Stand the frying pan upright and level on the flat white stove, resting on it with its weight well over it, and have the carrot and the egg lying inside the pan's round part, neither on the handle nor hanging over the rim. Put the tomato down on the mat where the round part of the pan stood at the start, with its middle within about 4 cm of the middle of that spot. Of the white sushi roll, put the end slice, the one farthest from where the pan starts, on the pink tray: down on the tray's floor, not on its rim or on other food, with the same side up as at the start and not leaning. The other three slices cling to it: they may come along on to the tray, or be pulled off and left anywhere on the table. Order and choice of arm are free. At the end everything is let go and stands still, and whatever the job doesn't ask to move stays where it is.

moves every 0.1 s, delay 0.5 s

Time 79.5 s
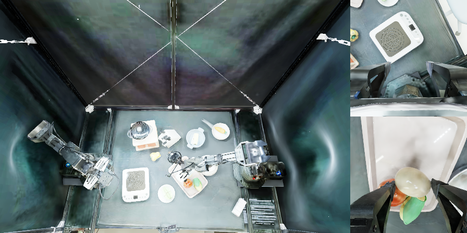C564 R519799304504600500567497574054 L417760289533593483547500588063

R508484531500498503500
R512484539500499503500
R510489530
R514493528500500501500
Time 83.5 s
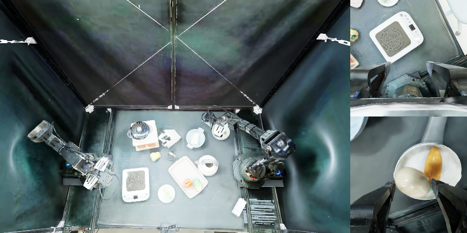C564 R570800368500600500551500586054 L417760289533593483547500588063

R501502500
R501502500
R501502500
R501502500
R501502500
R502502500
R501502500
R502501500
hold
R502501500
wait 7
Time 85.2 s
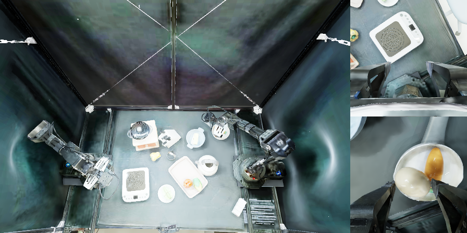C564 R571801368500600499552501586054 L417760289533593483547500588063

hold
R500500500500499500514
R500500501500499500509
R500500501500499500506
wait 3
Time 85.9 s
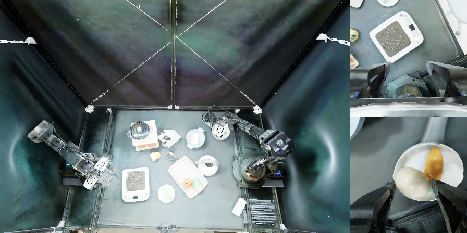C564 R571801368500600499552501586056 L417760289533593483547500588063

R497483504
R494467507
R485464519497501494500
R478471527495502488500
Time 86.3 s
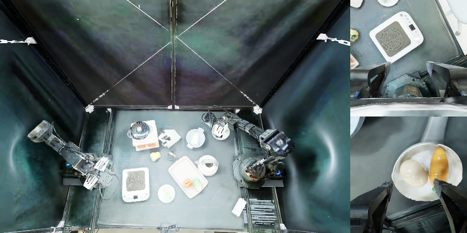C564 R571801368500600498551501586061 L417760289533593483547500588063

R482483521495501489500
R482490518496500490500
R482492519496500491500
R482493519496500491500
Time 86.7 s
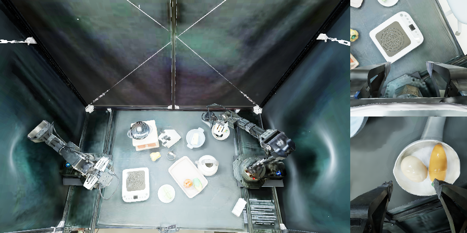C564 R570795370503600495552502586061 L417760289533593483547500588063

R484493517497500493500
R488494510499500496500
R490496508500500498500
R490499508501500498500
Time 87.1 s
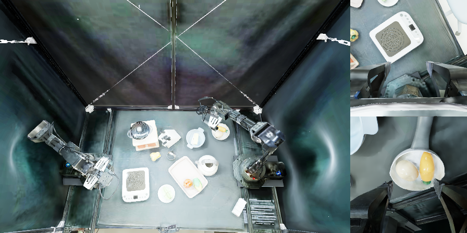C564 R565792376518597486554502584061 L417760289533593483547500588063

R490500508501500498500
R490499508
R490498508501499499500
R490498508500499499500
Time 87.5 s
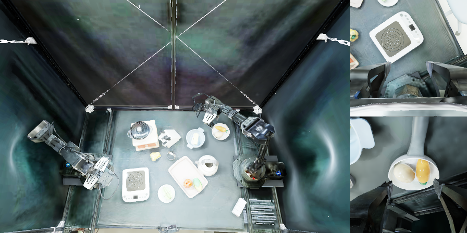C564 R562792380525595481554503584061 L417760289533593483547500588063

R491498506
R493496505
R494494503
R495493503
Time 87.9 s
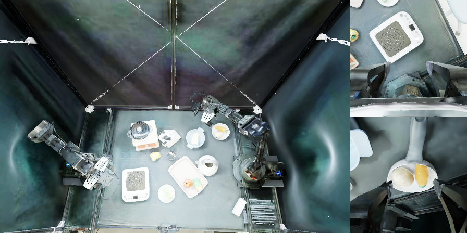C564 R561794382528594479555502584061 L417760289533593483547500588063

R494493503
R494493503
R495493503
R495493503
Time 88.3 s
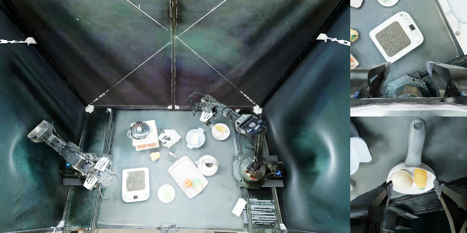C564 R560795383529593478555503584061 L417760289533593483547500588063

R495494503
R495494503
R495494502
R496494502
R496494502
R496495502
R496495502
R497495501
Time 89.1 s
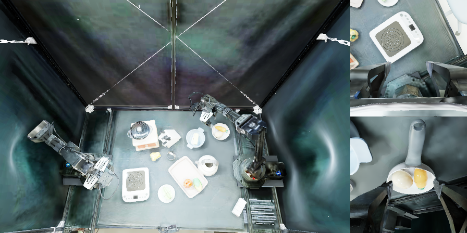C564 R560795383529593478555503584061 L417760289533593483547500588063

R497496501
R497496501
R497496502
R497496502
R498496501
R498496501
R498497501
R498496501
R498496501
R498497501
R498497500
R499497500
R499497500
R500497501
R500497501
R498506502501502500495
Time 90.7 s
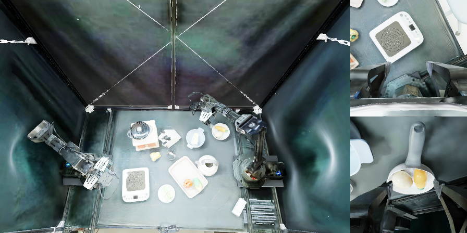C564 R559794383529594479554502584061 L417760289533593483547500588063

R497516503501504500495
R497523503500504500492
R499525501499503499492
R501523499499502499492
R502519498499502499492
R504517497498501499492
R505516496498501499494
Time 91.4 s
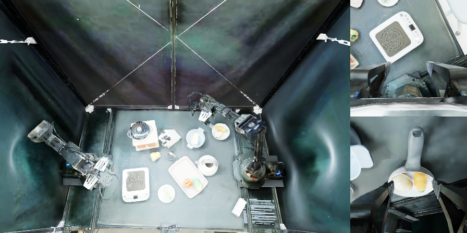C564 R558797384528594480556501583055 L417760289533593483547500588063

R505516495498501498500
R504515496
R505516496497501498500
R505514495
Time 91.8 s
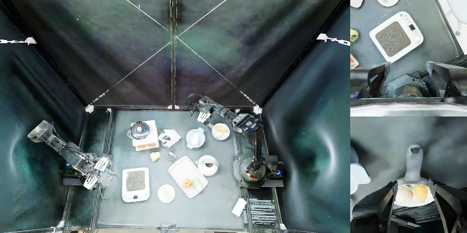C564 R557802385527594481557500582043 L417760289533593483547500588063

R506511495
R505509496
R506507496
R506507496
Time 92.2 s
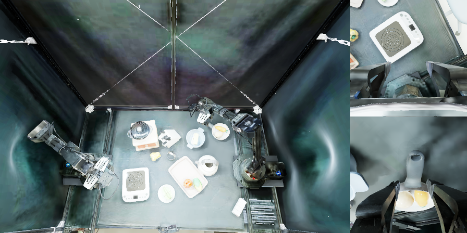C564 R556805386527594481557500582041 L417760289533593483547500588063

R505506496
R505506496
R505506496
R505506496
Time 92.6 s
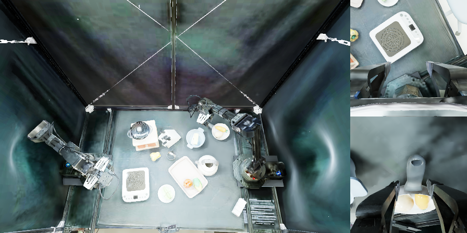C564 R556806385527594481557501582041 L417760289533593483547500588063

R505506496
R505505497
R503503497
R502502499
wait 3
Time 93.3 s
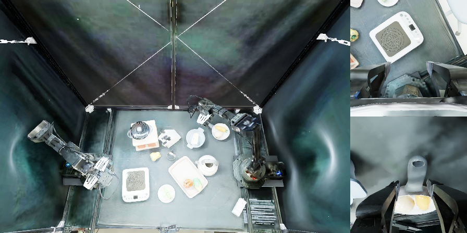C564 R557807385528594479558501582041 L417760289533593483547500588063

R501500500500500500460
R501500500500500500460
R501500500500500500473
R501500500500500500474
R501500501500500500474
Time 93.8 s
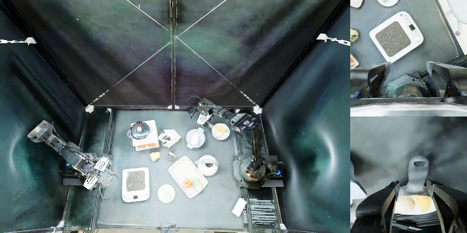C564 R557808384528594479558501582041 L417760289533593483547500588063

hold
R501488501
R501476500
R500461501501505500490
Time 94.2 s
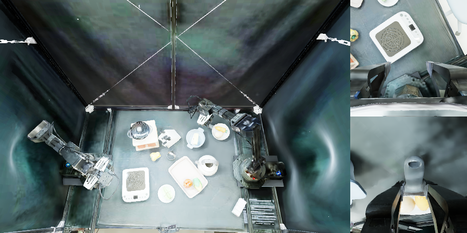C564 R557808384528594479558501582026 L417760289533593483547500588063

R496448504503510502490
R492441500503516502490
R490439495503520502490
R484443485503522502490
R479448478503522503490
